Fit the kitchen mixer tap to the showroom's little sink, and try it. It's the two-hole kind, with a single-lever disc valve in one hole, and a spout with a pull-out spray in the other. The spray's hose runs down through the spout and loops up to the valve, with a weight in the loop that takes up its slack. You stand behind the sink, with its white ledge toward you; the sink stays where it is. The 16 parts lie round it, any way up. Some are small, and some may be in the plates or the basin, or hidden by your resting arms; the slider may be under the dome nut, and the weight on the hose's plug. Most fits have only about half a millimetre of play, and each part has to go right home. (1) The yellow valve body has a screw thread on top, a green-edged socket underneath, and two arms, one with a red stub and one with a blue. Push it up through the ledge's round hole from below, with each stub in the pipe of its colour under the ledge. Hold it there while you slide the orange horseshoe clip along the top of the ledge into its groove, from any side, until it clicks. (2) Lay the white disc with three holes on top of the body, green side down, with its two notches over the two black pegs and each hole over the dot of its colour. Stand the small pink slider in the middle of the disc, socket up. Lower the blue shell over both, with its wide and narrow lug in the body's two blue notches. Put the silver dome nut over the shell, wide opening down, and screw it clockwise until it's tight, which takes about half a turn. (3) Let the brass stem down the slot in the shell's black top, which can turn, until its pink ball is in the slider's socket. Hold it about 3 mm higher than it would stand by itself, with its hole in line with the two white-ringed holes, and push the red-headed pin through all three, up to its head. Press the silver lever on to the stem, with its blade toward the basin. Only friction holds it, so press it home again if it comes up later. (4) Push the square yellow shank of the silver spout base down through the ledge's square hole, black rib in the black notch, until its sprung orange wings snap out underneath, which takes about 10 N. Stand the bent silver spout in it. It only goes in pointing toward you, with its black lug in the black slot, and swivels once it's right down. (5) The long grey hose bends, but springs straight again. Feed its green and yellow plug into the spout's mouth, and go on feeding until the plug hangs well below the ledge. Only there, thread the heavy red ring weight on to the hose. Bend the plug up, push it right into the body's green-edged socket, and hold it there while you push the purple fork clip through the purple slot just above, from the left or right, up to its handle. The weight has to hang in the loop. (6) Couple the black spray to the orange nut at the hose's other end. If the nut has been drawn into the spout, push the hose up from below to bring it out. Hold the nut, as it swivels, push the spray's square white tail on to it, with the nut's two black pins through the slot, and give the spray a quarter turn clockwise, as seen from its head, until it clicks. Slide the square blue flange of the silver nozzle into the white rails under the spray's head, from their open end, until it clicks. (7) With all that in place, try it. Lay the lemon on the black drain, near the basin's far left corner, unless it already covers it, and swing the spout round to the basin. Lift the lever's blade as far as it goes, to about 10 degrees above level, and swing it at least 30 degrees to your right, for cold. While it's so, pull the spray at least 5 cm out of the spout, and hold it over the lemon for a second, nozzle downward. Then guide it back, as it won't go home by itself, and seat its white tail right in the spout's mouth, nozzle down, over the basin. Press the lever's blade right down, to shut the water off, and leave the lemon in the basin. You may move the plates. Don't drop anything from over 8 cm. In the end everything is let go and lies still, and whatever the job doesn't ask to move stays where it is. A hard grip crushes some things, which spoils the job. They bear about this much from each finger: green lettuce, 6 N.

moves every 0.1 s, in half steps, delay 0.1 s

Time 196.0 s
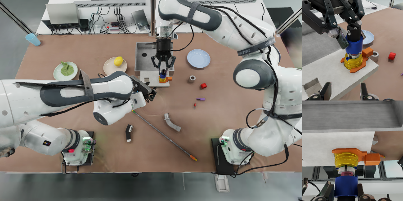C570 R515656346501562421600500502034e598602321 L501663333553553566578500437042e383565255

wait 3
R500502500
R500504500
R500504500
hold
hold
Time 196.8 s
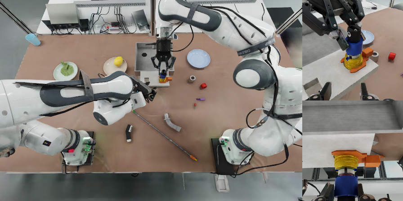C570 R515657346501562421600500502034e598602321 L501663333553553566578500437042e383565255

hold
hold
R498502499
R498504499
R498504499
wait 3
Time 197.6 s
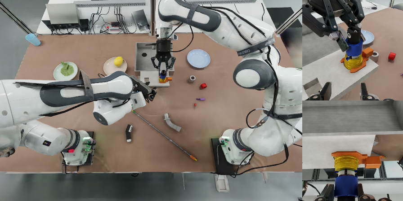C570 R515658346501562421600500502034e598602321 L501663333553553566578500437042e383565255

hold
R500504500
R500506500
R500504500
R500502500
R499502502
R499500502
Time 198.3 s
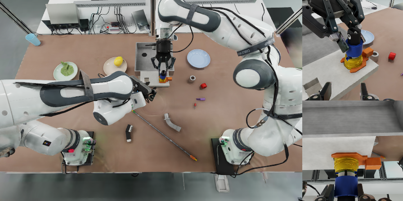C570 R515658346501562421600500502034e598602321 L501663333553553566578500437042e383565255

R499504502
R497506501
R497506501
R497504501
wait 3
R499504502
R499506502
R499506502
R499506502
R500504500
R499504502
hold
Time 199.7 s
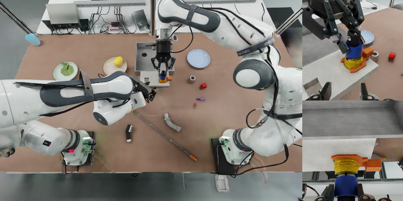C570 R515659346502562422600500502034e598602321 L501663333553553566578500437042e383565255

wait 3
R499504502
R499506502
R499504502
hold
hold
